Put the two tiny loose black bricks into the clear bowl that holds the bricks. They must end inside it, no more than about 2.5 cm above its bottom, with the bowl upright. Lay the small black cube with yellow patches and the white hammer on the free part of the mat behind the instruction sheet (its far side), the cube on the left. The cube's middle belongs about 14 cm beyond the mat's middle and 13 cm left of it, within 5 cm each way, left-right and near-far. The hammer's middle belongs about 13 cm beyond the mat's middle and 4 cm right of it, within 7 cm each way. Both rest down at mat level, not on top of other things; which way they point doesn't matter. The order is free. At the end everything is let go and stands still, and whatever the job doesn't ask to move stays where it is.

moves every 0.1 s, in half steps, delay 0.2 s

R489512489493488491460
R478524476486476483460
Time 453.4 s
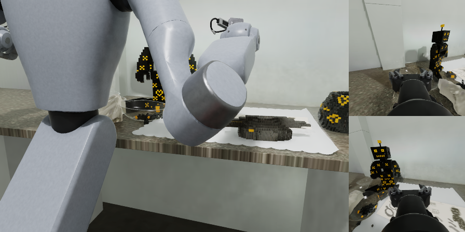C514 R538516505503529596600504496090e506523354 L382514551551528581584501446090e326520405

R481528470482474480460e567414456
R483528472482474480464e570406463
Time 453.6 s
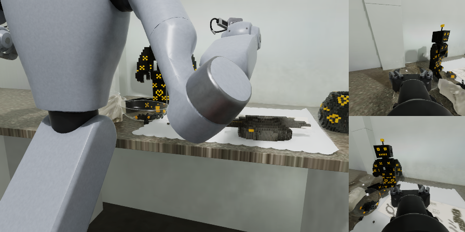C514 R536517504498532595600499503070e509520353 L382514551551528581584501446090e326520405

R481528472482474478476
R485528472482474478488
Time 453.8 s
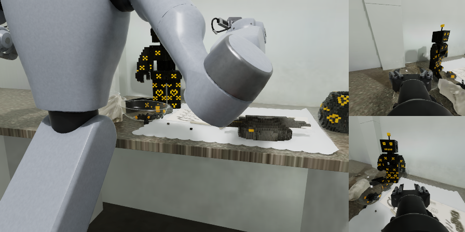C514 R533520500489540591598491515036e517509348 L382514551551528581584501446090e326520405

R484524476482472480500e557428496
R486522479482472480500e558428502
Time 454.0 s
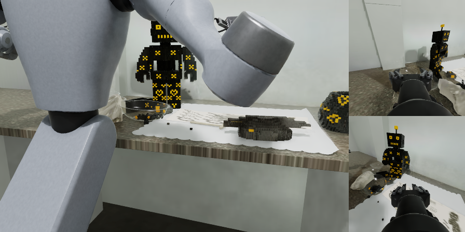C514 R531522498485545588596486523026e521504347 L382514551551528581584501446090e326520405

R484522476482474480500
R484520476484474480500
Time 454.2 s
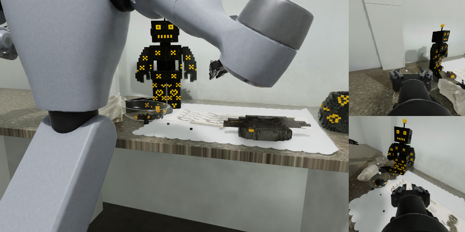C514 R529525495479553582591480537025e528496347 L382514551551528581584501446090e326520405

R484520478484472478500
R486520479484472478500e548444521
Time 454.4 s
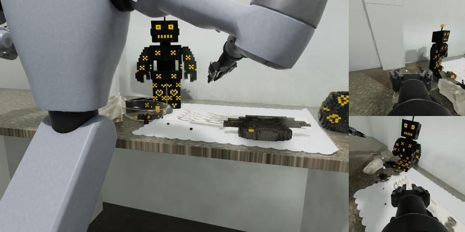C514 R527527494476558578587477544025e532492348 L382514551551528581584501446090e326520405

R486518481484472480500e548446525
R486520479482474480500
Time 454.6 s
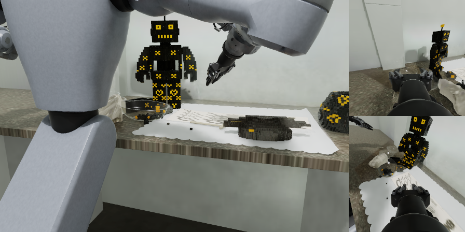C514 R525529491473565571580474554025e536487350 L382514551551528581584501446090e326520405

R486520481482474480500
R482518480484472480500
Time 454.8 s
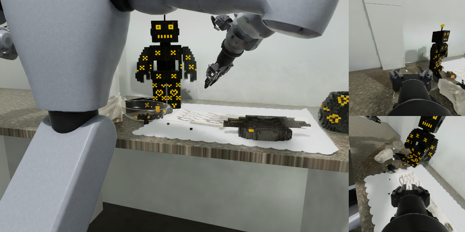C514 R524531489471571564572472563025e541482352 L382514551551528581584501446090e326520405

R484518480484472480500
R482520480484472478500
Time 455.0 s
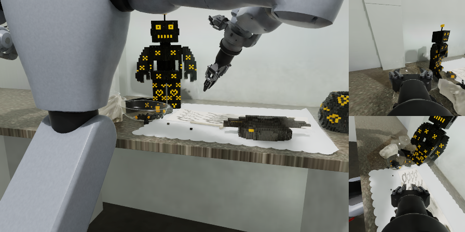C514 R522534486471578555561471574025e546477357 L382514551551528581584501446090e326520405

R482520480484472478500
R480520480482472480500
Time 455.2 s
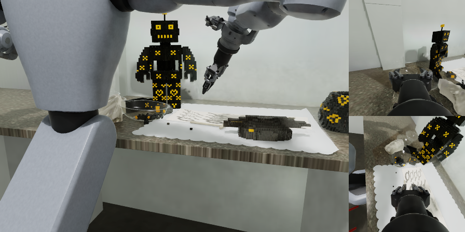C514 R521536484472584547551471581025e550474361 L382514551551528581584501446090e326520405

R482522482482472480500
R484524482484470480500
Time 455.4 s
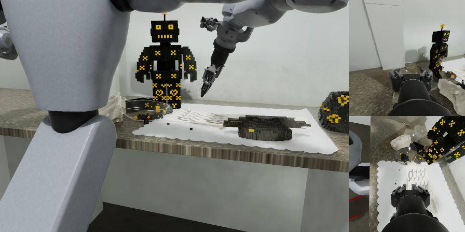C514 R519538483474587541543473586025e553472364 L382514551551528581584501446090e326520405

R484526480484472480500
R482526480482472480500
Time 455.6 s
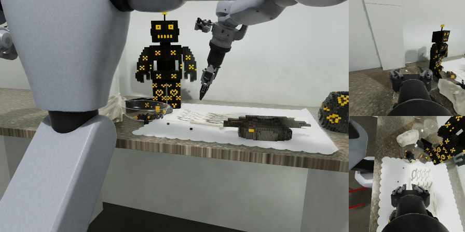C514 R518540481476592532532476592025e557468371 L382514551551528581584501446090e326520405

R480530480482472482500
R484532480482472480500
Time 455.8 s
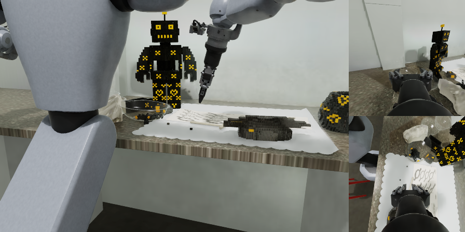C514 R516544479482596523518481596025e561465379 L382514551551528581584501446090e326520405

R484536480482472480500
R484536482482470482500
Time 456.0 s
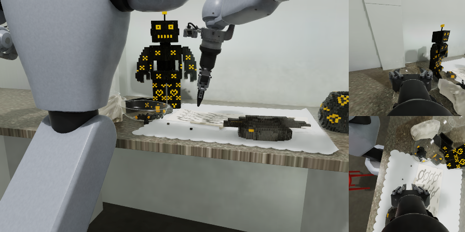C514 R515546477486597517510484598025e563462385 L382514551551528581584501446090e326520405

R489524487489482489500
R495522491493490491500
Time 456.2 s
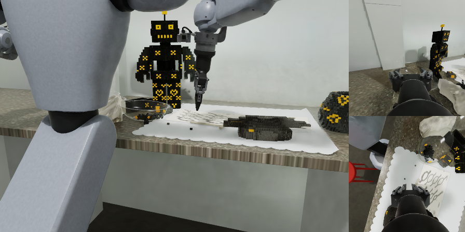C514 R513550476491599510499490600025e566459394 L382514551551528581584501446090e326520405

R495526491493488491500
R493526493491486493500
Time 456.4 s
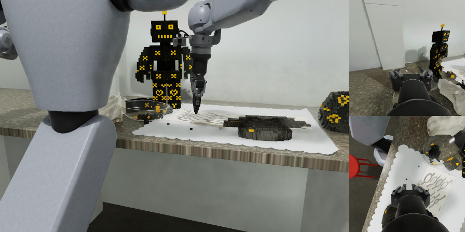C514 R512552475495600506493494600025e567458400 L382514551551528581584501446090e326520405

R497520494493490493500
R500512496496496496500
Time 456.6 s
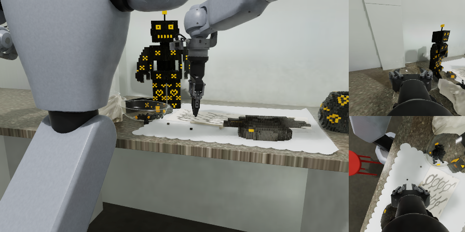C514 R511555474498600502487498599025e567456406 L382514551551528581584501446090e326520405

R498510496
R498514498
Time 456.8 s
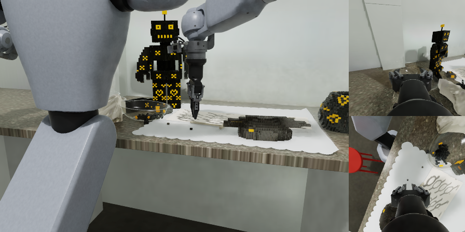C514 R512556474500600501485499599025e567456408 L382514551551528581584501446090e326520405

R498516498
R500516498e499486512
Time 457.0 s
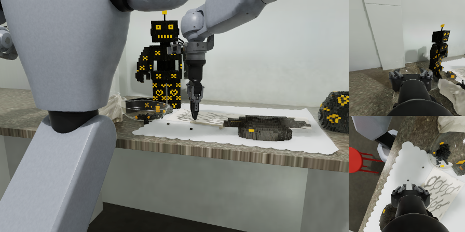C514 R511557474500600501485499599025e567456409 L382514551551528581584501446090e326520405

R500512498e499484512
R502506498
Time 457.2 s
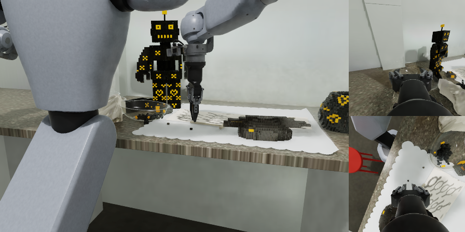C514 R511559473500600501485499599025e567456410 L382514551551528581584501446090e326520405

hold
hold
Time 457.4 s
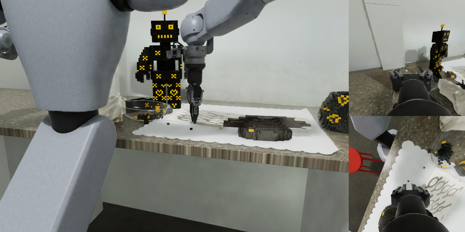C514 R511560473500600501485499599025e567454411 L382514551551528581584501446090e326520405

hold
R498504500500516500500
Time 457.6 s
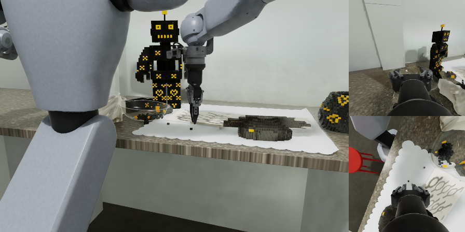C514 R511560473500600500485500599025e567454411 L382514551551528581584501446090e326520405

R496506500500532500500
R494508499500536500500
R494508499500536500500
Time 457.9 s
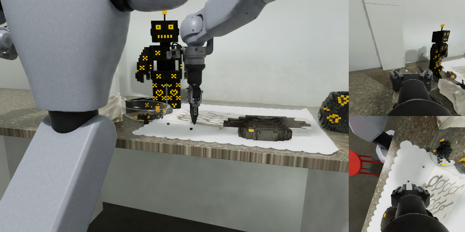C514 R511560473500600500497500600025e567455411 L382514551551528581584501446090e326520405

R494508497500534500500
R506506499501538494500e434300622
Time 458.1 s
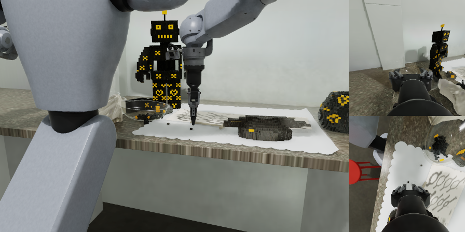C514 R509561473498600500507500600025e567452413 L382514551551528581584501446090e326520405

R529504491499546488500e432340598
R533506491497548488500e448404559
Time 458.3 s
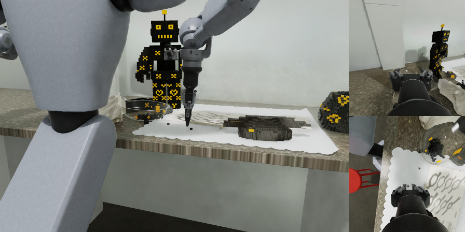C514 R505562474495600501516500599025e564441420 L382514551551528581584501446090e326520405

R517510494499530494500
R502514496500516498500
